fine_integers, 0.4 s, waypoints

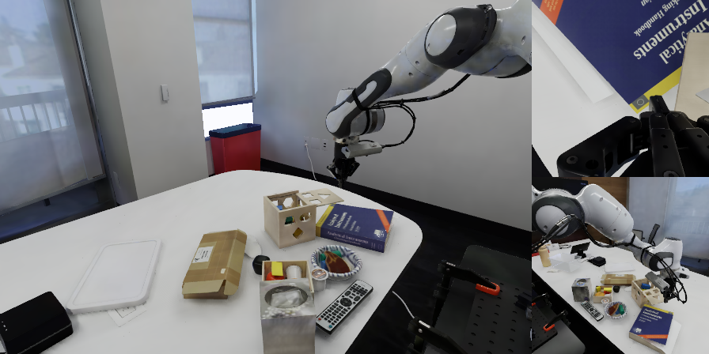R 611 -441 162, 6 -3 -100, 49 87 0, 0. Camera 158 544 616, 59 -72 -37, -78 -63 -3
61119,-44146,16167,7812,29786,-306,0

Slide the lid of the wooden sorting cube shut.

61764,-43468,13218,8028,29751,-278,0
